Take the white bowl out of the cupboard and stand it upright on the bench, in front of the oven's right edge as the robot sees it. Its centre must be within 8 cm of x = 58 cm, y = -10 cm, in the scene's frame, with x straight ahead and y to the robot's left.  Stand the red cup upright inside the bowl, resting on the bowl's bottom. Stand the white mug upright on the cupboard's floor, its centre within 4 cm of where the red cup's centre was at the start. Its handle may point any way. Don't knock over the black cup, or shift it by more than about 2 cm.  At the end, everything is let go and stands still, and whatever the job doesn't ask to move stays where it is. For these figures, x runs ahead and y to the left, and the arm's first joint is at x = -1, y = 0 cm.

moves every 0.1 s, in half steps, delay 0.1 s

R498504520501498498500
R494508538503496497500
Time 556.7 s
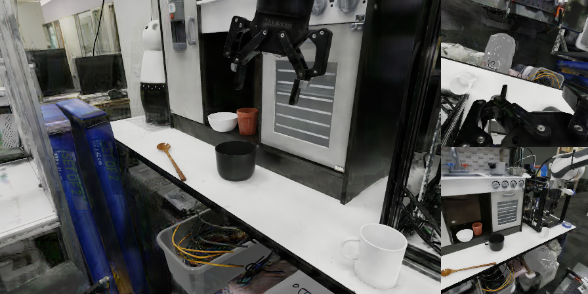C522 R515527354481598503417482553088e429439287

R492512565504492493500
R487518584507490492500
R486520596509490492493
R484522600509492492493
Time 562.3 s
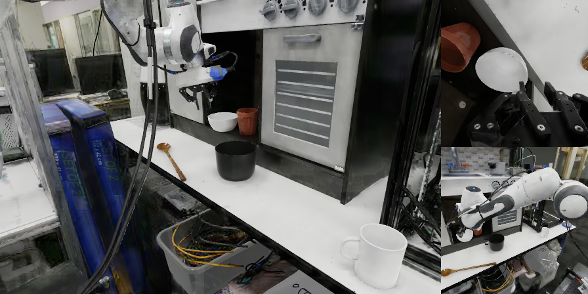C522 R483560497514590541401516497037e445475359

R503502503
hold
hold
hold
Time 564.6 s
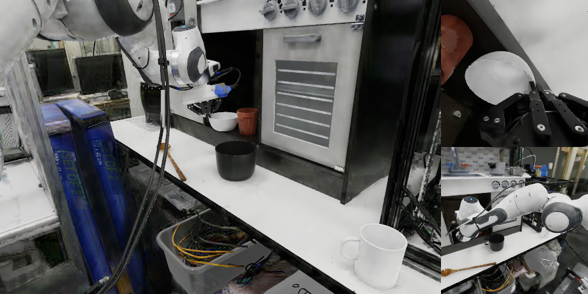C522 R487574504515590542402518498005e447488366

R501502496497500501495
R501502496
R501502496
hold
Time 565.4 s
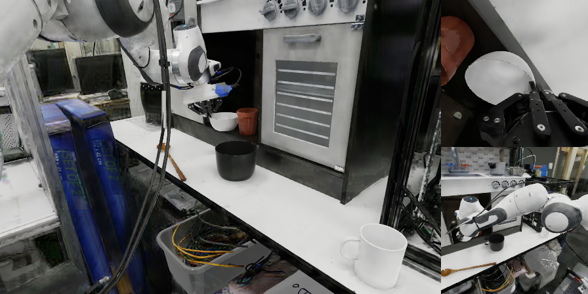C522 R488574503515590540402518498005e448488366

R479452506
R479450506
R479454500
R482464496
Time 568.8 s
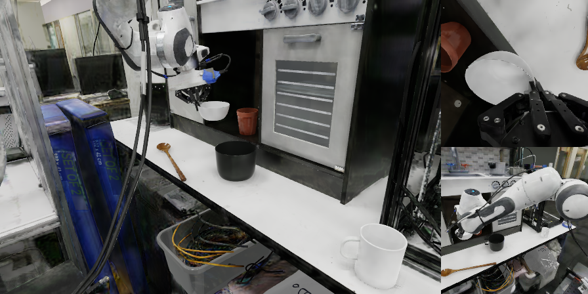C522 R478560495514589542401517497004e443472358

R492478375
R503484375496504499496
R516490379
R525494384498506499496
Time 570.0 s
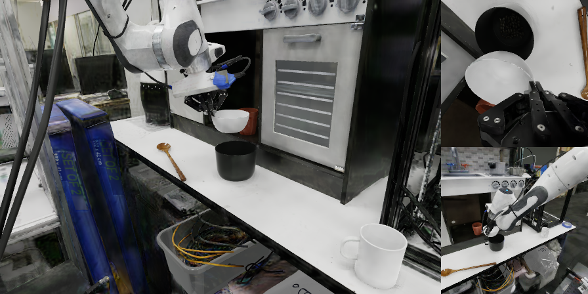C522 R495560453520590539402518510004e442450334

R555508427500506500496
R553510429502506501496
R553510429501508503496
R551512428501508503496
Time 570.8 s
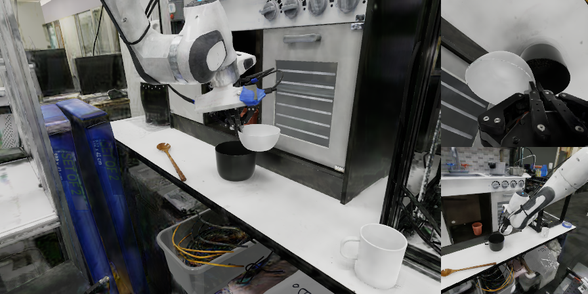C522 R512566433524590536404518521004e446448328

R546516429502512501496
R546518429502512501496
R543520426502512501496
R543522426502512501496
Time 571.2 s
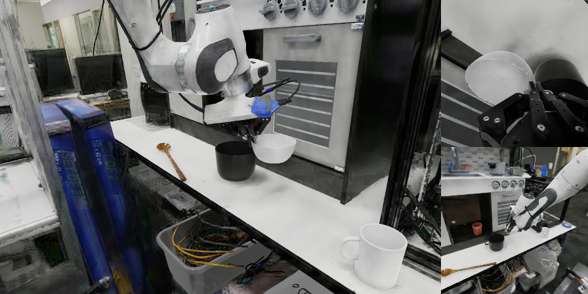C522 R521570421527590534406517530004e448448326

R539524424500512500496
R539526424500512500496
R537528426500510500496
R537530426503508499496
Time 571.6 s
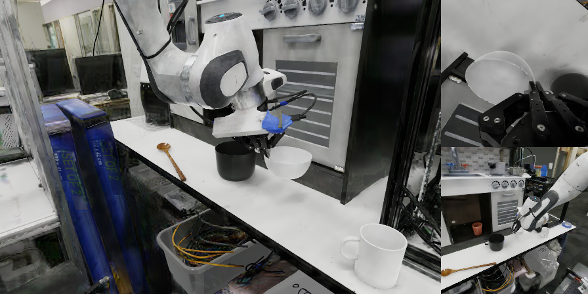C522 R528575409530590531409517537004e450448325

R536532428503508499496
R535536430500508500496
R532544441500506500496
R527548456500504500496
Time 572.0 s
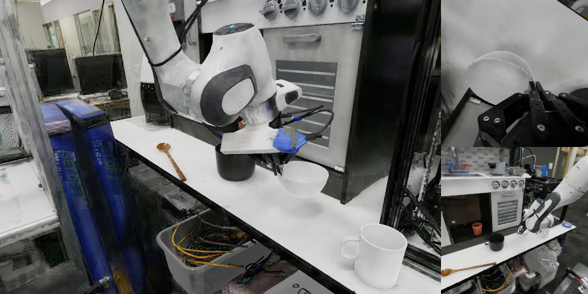C522 R533579398532590530411517542004e453448323

R519544473
R512544489
R506540502
R504536508
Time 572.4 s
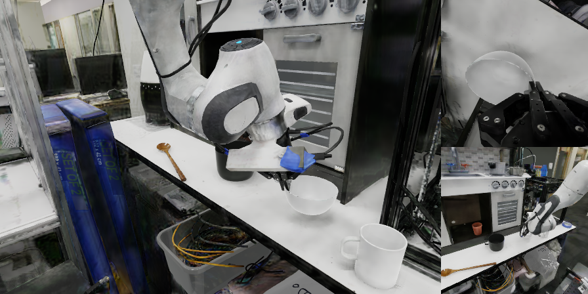C522 R536586392532590528412517544004e458450324

R503532509
R505526510
R508524509
R509522511
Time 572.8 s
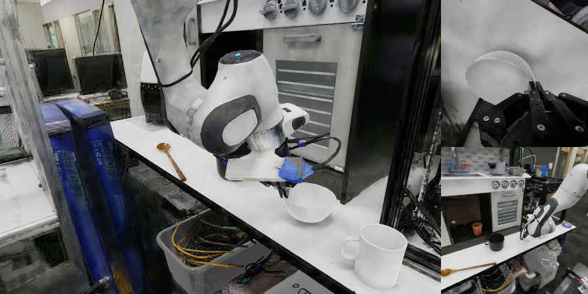C522 R535590392532590529412517544004e460452325

R509518511
R511516512
R511514512
R513512513
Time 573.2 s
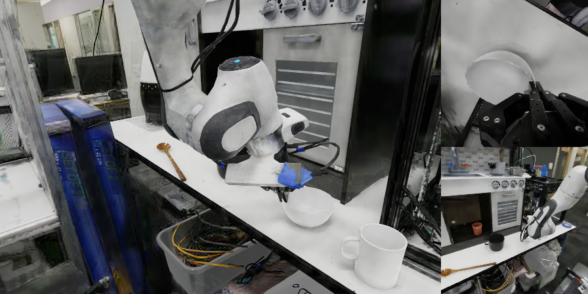C522 R535592391532590528412517544004e461453326

R512508514
R510508514
R510508514
R509508511
R509510511
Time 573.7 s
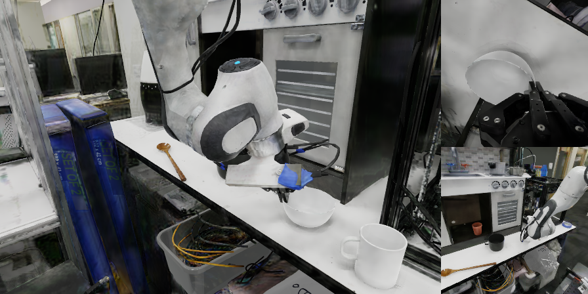C522 R535592392532590529412517544004e462453326

R509508511500500500530
R506508508500500500530
R503508505500500500528
R499504502500500500518
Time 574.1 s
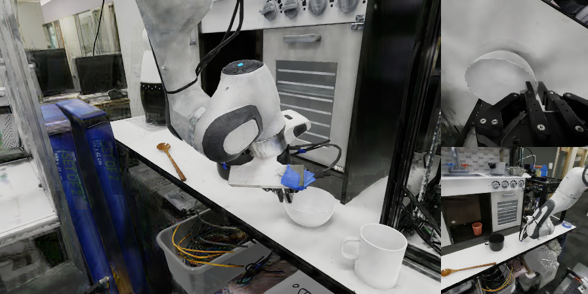C522 R536594393532590529412517544020e463454327

R499498502500500500509
R498494499
R499494497
R499494497
R499494497
R499494497
R497494497
R497494497
R497496497
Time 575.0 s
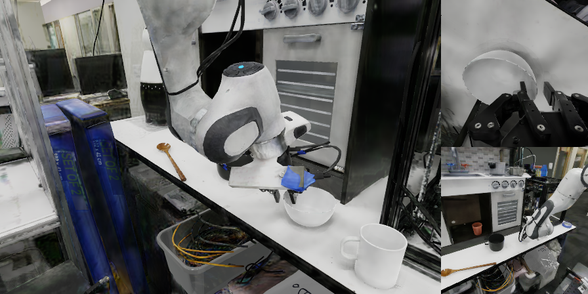C522 R536594393532590529412517544034e464455328

R497498497
R495500496
R495500496
R495500496
R497500497
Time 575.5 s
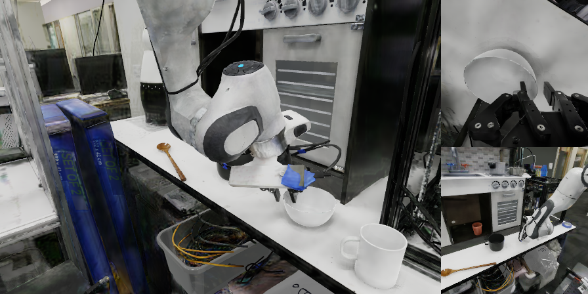C522 R537594393532590529412517544034e463455327

hold
hold
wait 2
R497482495
R492462493
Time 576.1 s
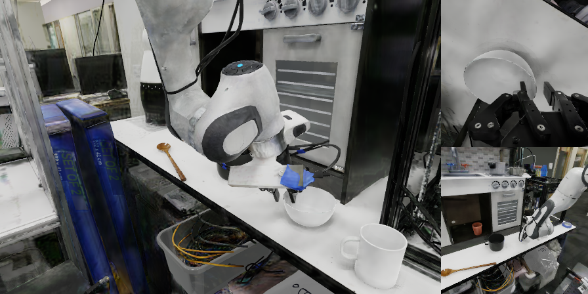C522 R536593393532590529412517544034e463454327

R488436492
R482416492
R482414515504506501500
R481422538506510502500
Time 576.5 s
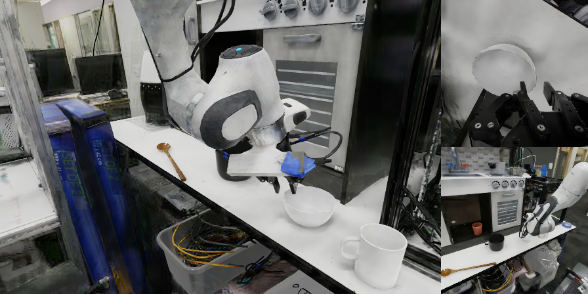C522 R536585393533590529412518544034e457450324

R485444565508516502500
R489462580508518502500
R499476592506518500500
R509480595506520500500
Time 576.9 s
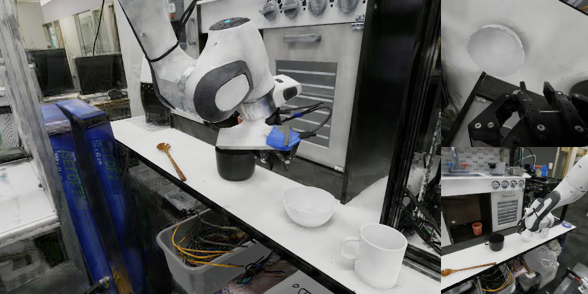C522 R532575401534589531415515550034e449447324

R515484597504522499500
R519488599504524499500
R516488600505526497500
R514488599503526497500
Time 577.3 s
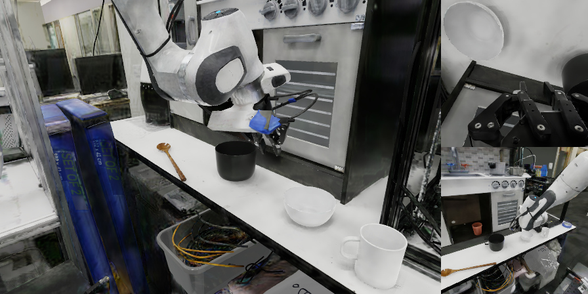C522 R530570414535588531421510560034e444448329

R508486599504528495500
R504484598504528495500
R500482597502528494500
R498482596502530494500
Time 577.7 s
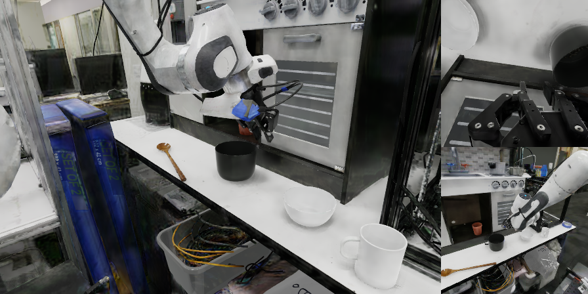C522 R527566427538587530430506571034e439451336

R496480596502530494500
R494478595502530492500
R491478592501530492500
R489478591501528492500
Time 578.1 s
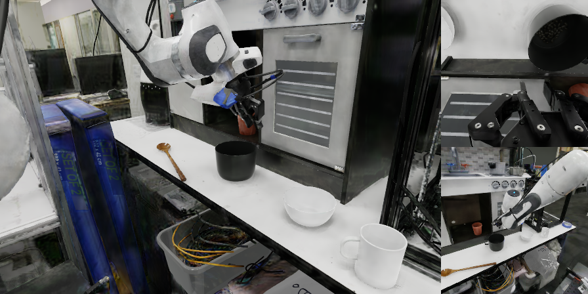C522 R522561440541587527441502581034e432454342

R489478591501528492500
R491478594501530490500
R496480596501532490500
R499484601501534490500
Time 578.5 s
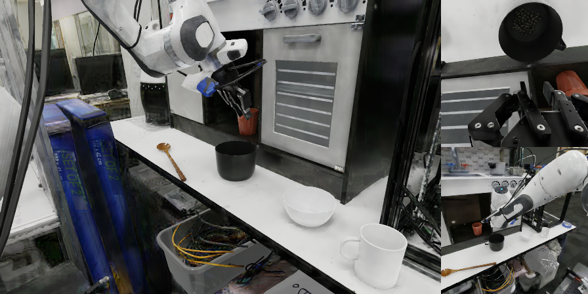C522 R516556452543587523453499588034e426458347

R507490601501536490500
R514498599503536490500
R521506585503530490500
R528516574502526492500
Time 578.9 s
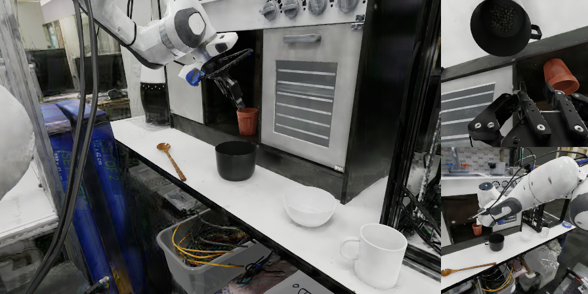C522 R513552464547587518468497595034e423465354

R534522564502524492500
R538524557502522494500
R538524550500520494500
R534524545500516494500
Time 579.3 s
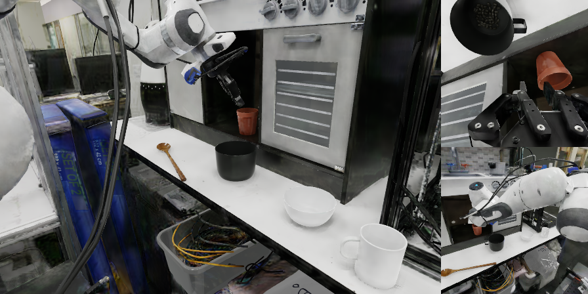C522 R515552471549586514480496598034e423473360

R529524541499514496500
R526526536501512496500
R527526534501510496500
R527528532501510496500
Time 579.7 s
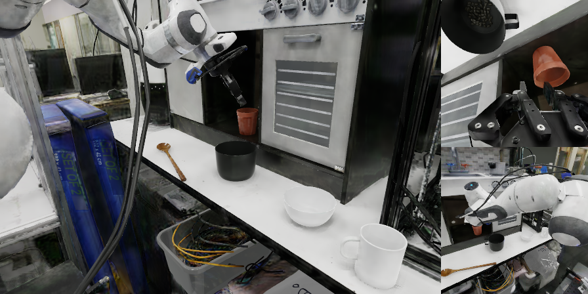C522 R516552474551585512485495599034e425478363

R525528527499508497500
R522528522499506497500
R519528519
R516528516
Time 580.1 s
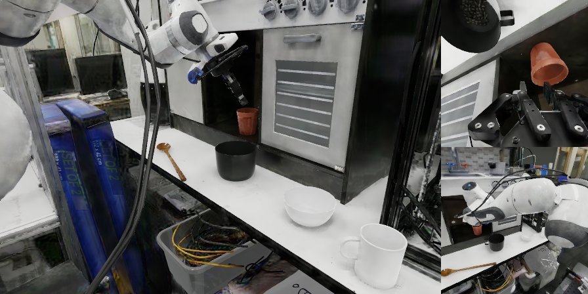C522 R518552476551585511488495599034e426480365

R514528515
R513528513
R511524512
R509516511
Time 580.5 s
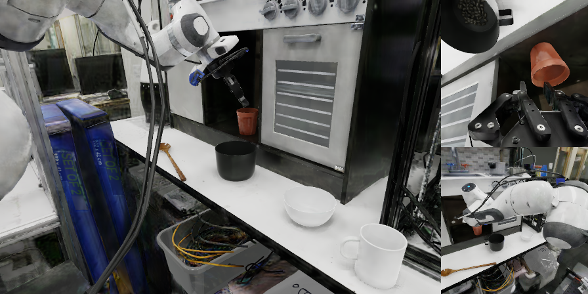C522 R519554477552585510489495599034e428482366

R504504508
R501496504
R497494501
R497494497
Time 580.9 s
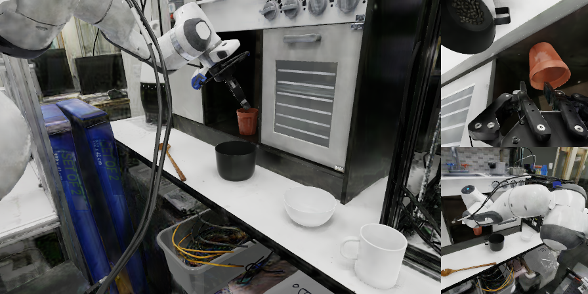C522 R520556478552585510489495599034e429485367

R497496495
R497498495
R498498493
R497498495
R497498495
R498498493
R497498495
R502514492
R507528492
R516544495
R527554502
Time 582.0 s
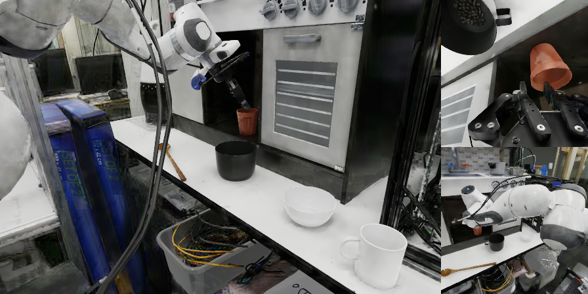C522 R520558477552585509489496599034e429485367

R532552510
R537548514
R530536518504498495500
R521522519504498495500
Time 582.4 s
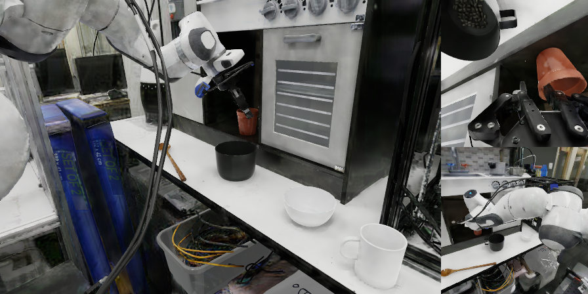C522 R523564476551586508490497599034e431487368

R514512521504496495500
R512508523506496496500
R512506523505498497466
R513508519503498497466
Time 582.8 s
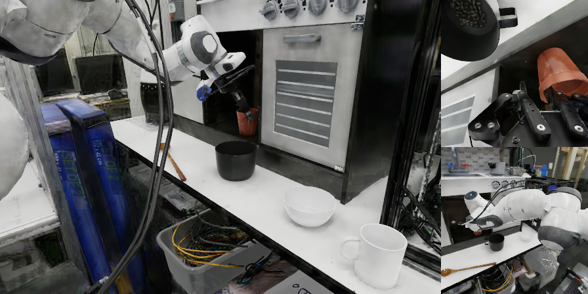C522 R523565476551586508490496599033e432488369

R512508516503498497469
R508508513503498499479
R504506508503500499489
R501504504502500501494
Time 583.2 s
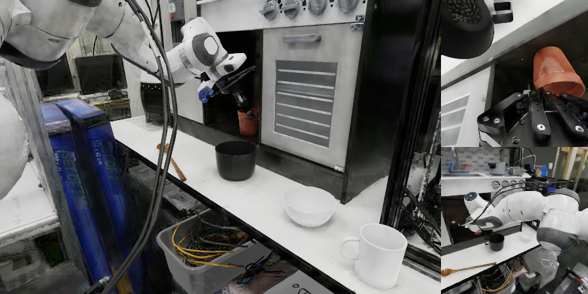C522 R525566478553584510489495599006e432490369

R497504501499500502494
R498504499499500502494
R499504497
R497504497
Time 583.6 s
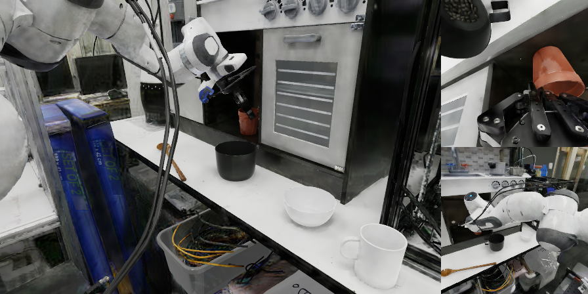C522 R525566479553584511489495599006e433490369

R497504495
R497504495
R496484494
R494464494
R490452491
R489442488
R490446486
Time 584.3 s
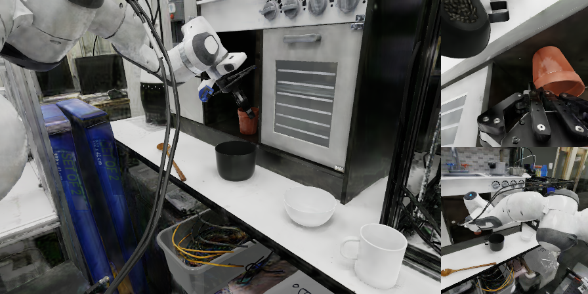C522 R525565479552585511489494599006e433490369

R490454484
R492464485
R492472485
R494474486
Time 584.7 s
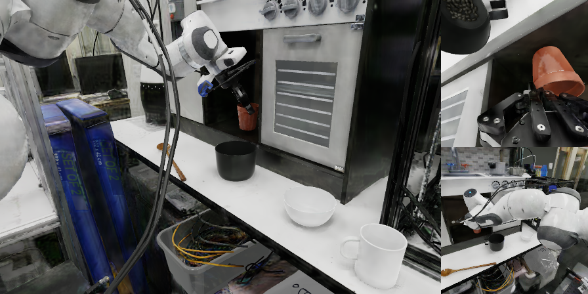C522 R524562480552585511489494599006e433488369

R494474486
R494476486
R495482488
R497492489
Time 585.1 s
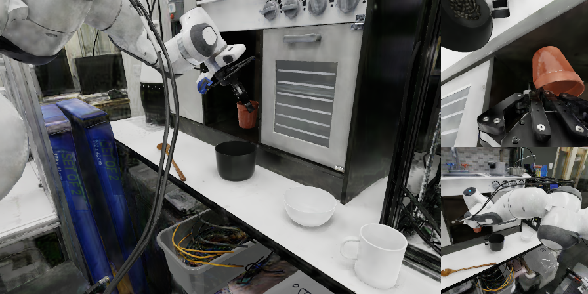C522 R524559479552585511489495599006e432487368

R501498492
R502502494
R503502499
hold
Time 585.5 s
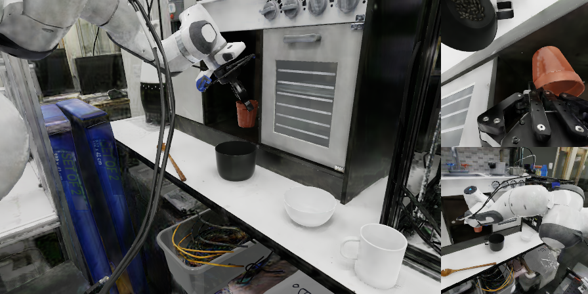C522 R523558477551585510489495599006e431486368

R503500505
R503500505
R503500505
R503500505
R503500505
R503500505
R503500505
R501500504
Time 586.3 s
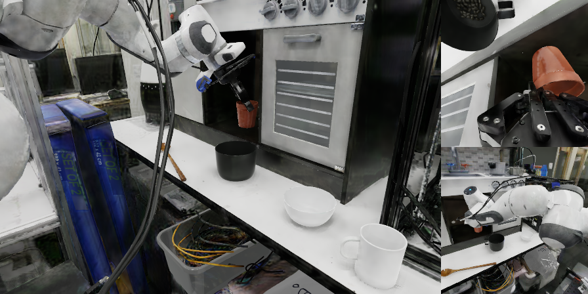C522 R524558477552585510488496599006e431486368

hold
hold
R490500486502498501494
R480498470500494500494
R466496443500490500494
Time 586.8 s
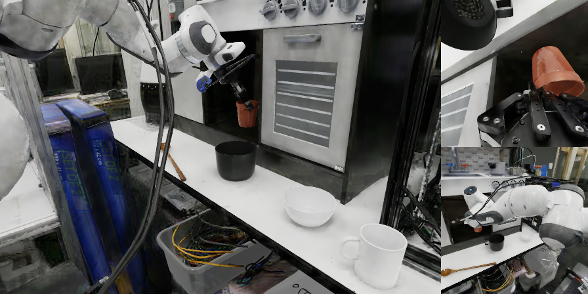C522 R524558478552584511488495599006e430485367

R452490421499486502494
R446488401497484503494
R446488388496482505494
R455492380496482507494
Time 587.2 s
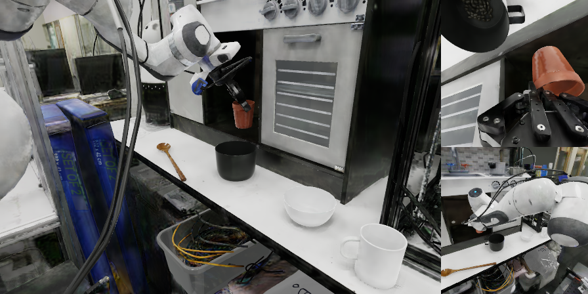C522 R519557470554583515481494598006e424475361

R465494375498482508494
R477496375498482508494
R488496376498484508494
R499498380498486506494
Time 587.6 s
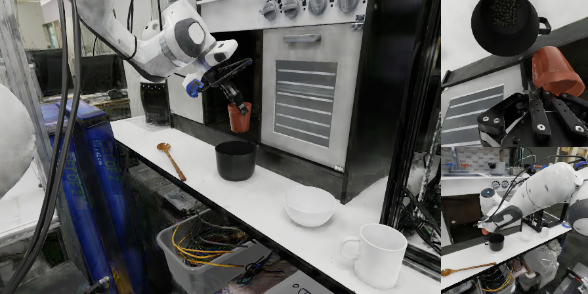C522 R517556457553583518475495597006e420465353

R507498387498488506494
R518498392498488506494
R526498399500490506494
R537496405501492504494
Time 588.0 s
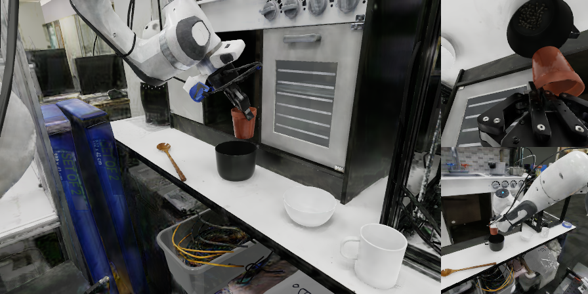C522 R521556440551584520471496595006e422456344

R544496411501492504494
R547498414501492504494
R552498416501494504494
R553500414501494503494
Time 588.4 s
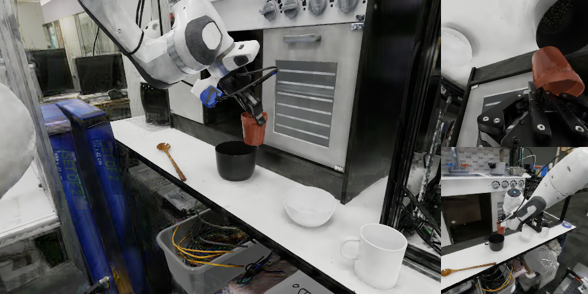C522 R528557428550584520469496595006e427452339

R553500414501494503494
R551502415501492503494
R549504415501492503494
R544506416501490503494
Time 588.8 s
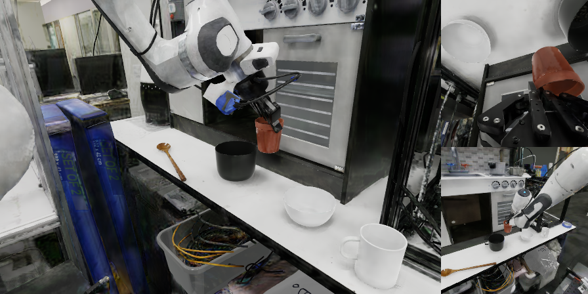C522 R536558418550584521468496595006e431450335

R542508417501490503494
R538510416501490503494
R538510416501488503494
R536510415503488503494
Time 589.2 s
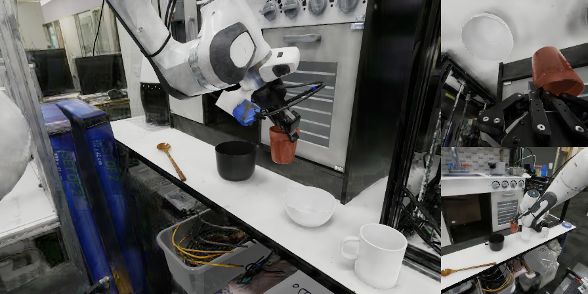C522 R544561404549584522464497593006e438448330

R535512412503488503494
R532510414503488503494
R528510419503488503494
R521506435503490503494
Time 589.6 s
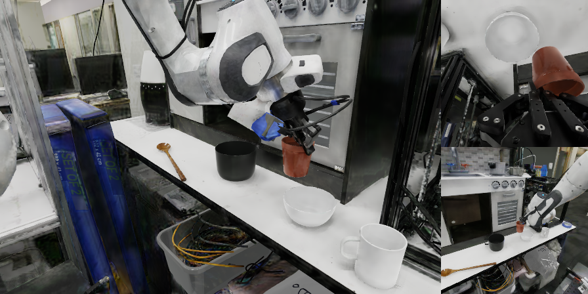C522 R549564394547585525459496591006e445446325

R516504444502492501494
R512504451502494501494
R508506456
R509506459502496501494
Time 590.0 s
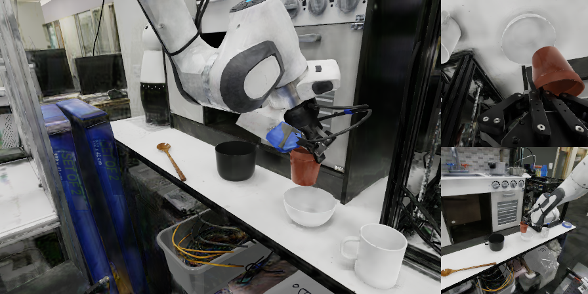C522 R552566387546585527455495589006e449446320

R509504461
R507504465
R507504466500498500494
R505504466
